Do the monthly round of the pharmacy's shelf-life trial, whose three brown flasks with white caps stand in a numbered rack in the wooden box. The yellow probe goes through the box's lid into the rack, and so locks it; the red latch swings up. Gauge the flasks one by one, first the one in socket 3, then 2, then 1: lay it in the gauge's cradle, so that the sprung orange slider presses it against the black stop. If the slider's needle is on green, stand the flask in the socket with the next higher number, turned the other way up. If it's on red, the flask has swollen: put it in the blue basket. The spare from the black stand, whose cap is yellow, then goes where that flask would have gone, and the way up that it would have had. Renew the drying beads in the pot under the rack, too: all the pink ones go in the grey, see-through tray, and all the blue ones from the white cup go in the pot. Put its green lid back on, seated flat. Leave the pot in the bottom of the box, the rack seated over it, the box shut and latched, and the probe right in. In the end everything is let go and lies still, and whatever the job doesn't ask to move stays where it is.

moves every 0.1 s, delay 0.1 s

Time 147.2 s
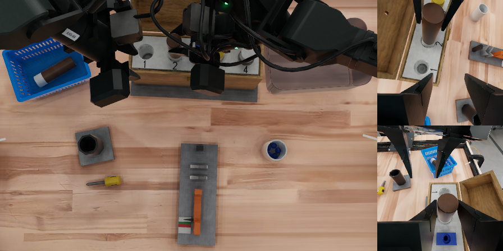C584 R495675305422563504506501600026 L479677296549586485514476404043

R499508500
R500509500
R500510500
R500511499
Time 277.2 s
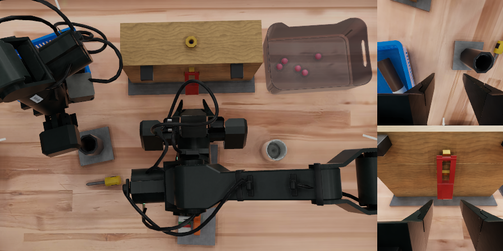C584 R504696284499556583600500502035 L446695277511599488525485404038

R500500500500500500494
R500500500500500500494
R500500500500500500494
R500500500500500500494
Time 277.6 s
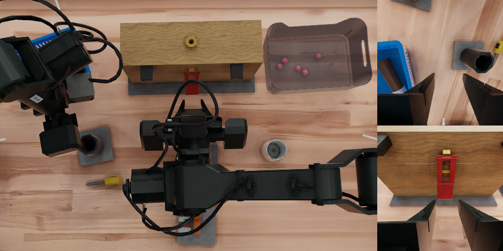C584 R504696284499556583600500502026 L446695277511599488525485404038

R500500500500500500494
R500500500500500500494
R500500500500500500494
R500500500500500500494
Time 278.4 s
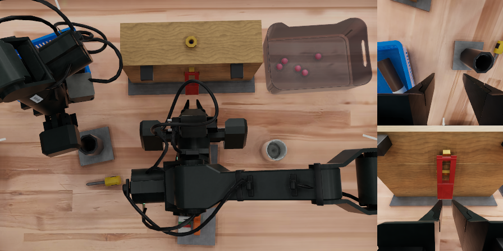C584 R504696284499556583600500502010 L446695277511599488525485404038

hold
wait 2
R500503503
R499505507
R500506508
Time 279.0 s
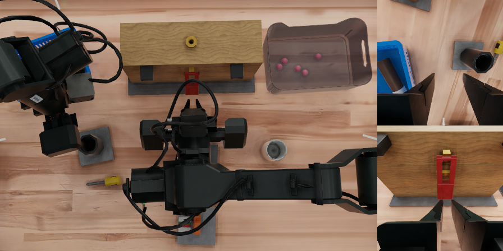C584 R504696285499556583600500502010 L446695277511599488525485404038

R500506507
R500505506
R500502505
R500503504
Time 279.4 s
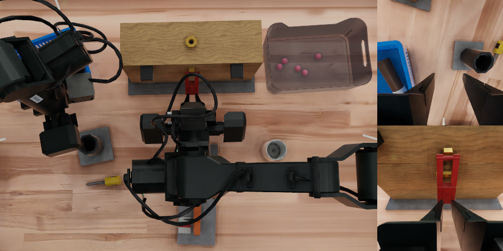C584 R504698288499556583600500502010 L446695277511599488525485404038

R500502505
R500502506
R500502505
R500502505
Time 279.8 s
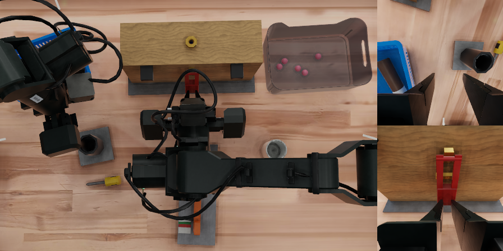C584 R504699289499556583600500502010 L446695277511599488525485404038

R500501504
R500502504
R500502503
R500501503
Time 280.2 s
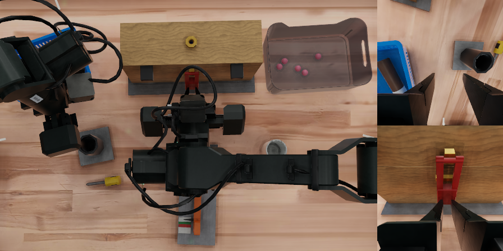C584 R504700291499556583600500502010 L446695277511599488525485404038

R500501503
R501501504
R500501504
R501501504
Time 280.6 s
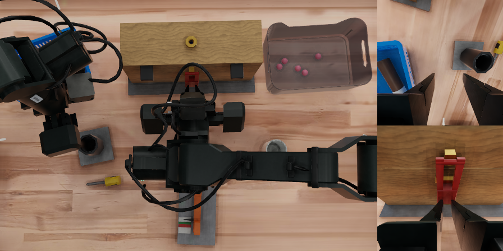C584 R504700292499556583600500502010 L446695277511599488525485404038

R500501504
R500502504
R500501504
R500501503
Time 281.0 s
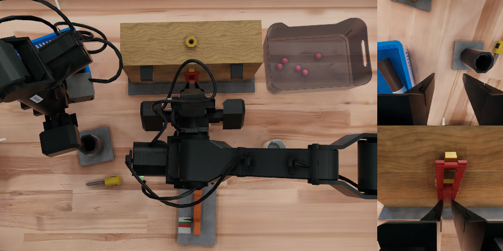C584 R504700293498556583600500502010 L446695277511599488525485404038

hold
hold
hold
R501492493
R501484486
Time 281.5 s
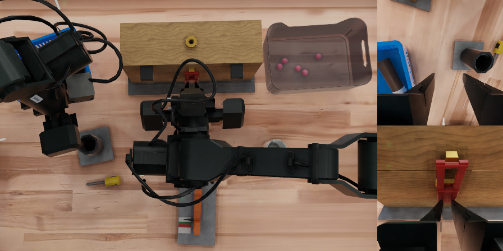C584 R503700293498557582600500502010 L446695277511599488525485404038

R511476483499496502540
R522472482497491503540
R522480489497491502529
R515489494498494501510
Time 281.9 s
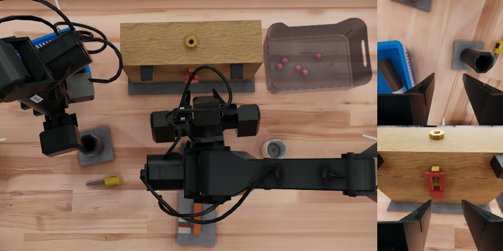C584 R510690287490559580599502511048 L446695277511599488525485404038

R513493498499496501500
R513494498499496501500
R513493498499496501500
R512493497499496501500
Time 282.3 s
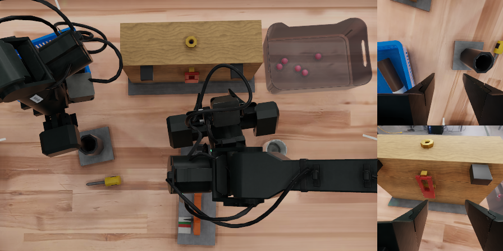C584 R515687286485560579599504516050 L446695277511599488525485404038

R513494498499496501500
R513495499499495501500
R514495499499495501500
R513495499499496501500
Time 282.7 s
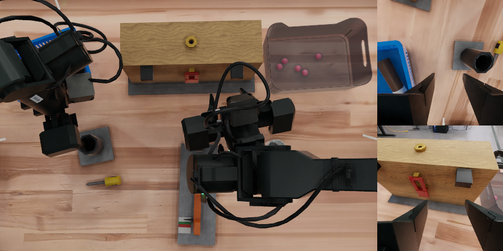C584 R520684286479561577597506522050 L446695277511599488525485404038

R512495499499497501500
R511496500499497500500
R510496500499497500500
R508496499499497501500
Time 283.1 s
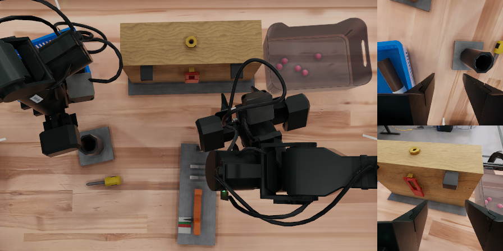C584 R525682286476561575596506525050 L446695277511599488525485404038

R507497499499497501500
R507497500
R506498499499498500500
R506497499
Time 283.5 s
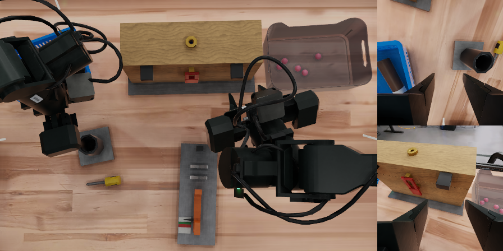C584 R527681286473562574596508528050 L446695277511599488525485404038

R506498499499498500500
R505498499
R504498499500498501500
R504498500
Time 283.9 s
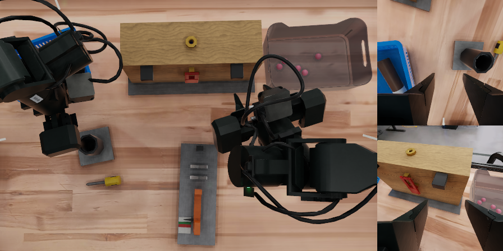C584 R529680286471562573595509530050 L446695277511599488525485404038

R504499500
R504499500499499500500
R503499499
R503499499499498500500
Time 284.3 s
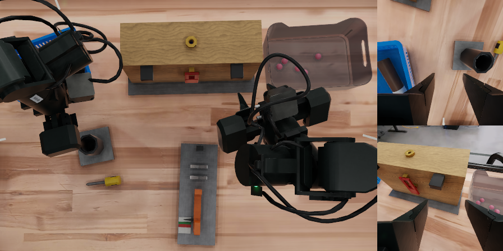C584 R531679286470563572594510531050 L446695277511599488525485404038

R503499499
R504499499
R504498499500499500500
R504499499
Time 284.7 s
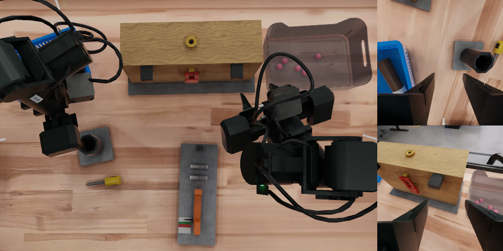C584 R532679286469563571594510533050 L446695277511599488525485404038

R504499499500498500500
R503499500
hold
hold
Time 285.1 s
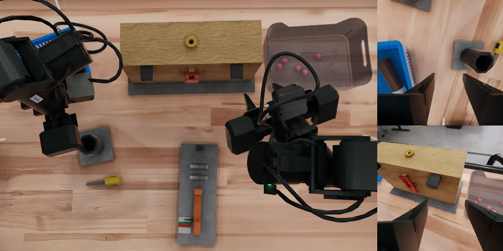C584 R533678286467563571593510534050 L446695277511599488525485404038

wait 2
L507498488502501504500
L514497475503503508500
L518496468503504510500
L510498481502502506500
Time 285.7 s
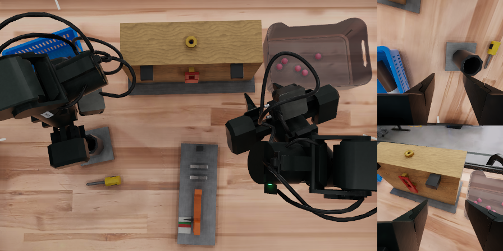C584 R533678286467563571593510534050 L451694270501600491523490403038

L510499480502502506500
L511500473502503508500
L514500466503504510500
L513506467502503511500
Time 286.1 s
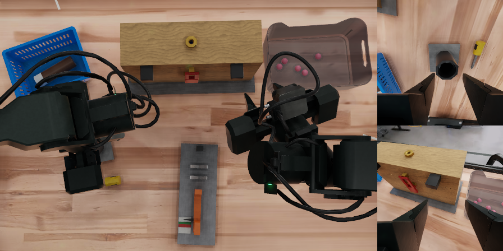C584 R533678286467563571593510534050 L455694260490599493520495402038

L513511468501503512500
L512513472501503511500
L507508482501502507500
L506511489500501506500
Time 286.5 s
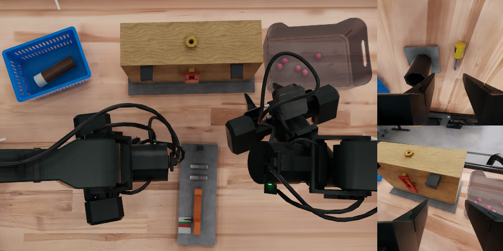C584 R533678286467563571593510534050 L460698249477597496516500401038

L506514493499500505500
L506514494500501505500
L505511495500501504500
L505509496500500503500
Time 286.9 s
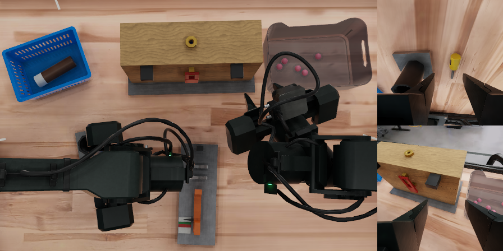C584 R533678286467563571593510534050 L462703247470595496515501401038

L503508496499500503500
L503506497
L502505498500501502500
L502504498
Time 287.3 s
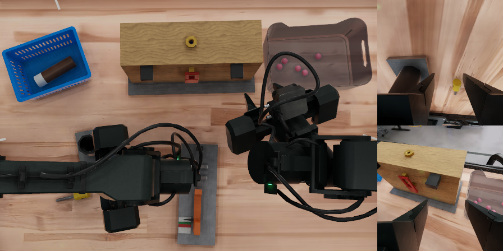C584 R533678286467563571593510534050 L463706246468594496515501401038

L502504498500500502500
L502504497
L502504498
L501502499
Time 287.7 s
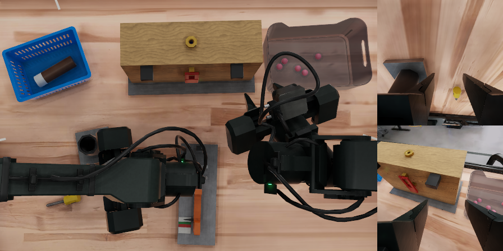C584 R533678286467563571593510534050 L464708245466594496515501401038

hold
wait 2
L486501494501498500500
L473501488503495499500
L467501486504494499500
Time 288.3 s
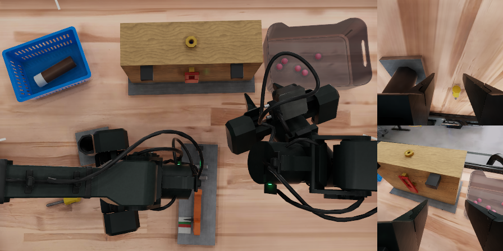C584 R533678286467563571593510534050 L458708243466594497517503402038

L478500490503495499500
L482500492503496499500
L483500493503497499500
L483501493502497500500
